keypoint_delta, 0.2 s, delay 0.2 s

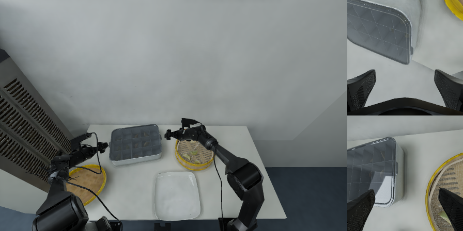R 30 720 509, -44 78 44, 90 39 20, 99. L -378 715 420, 19 65 74, -90 42 -14, 98. Camera 897, 2 73 68, 100 -3 0

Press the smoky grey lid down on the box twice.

R499497501496496502503501503 L498499500494501500502498503
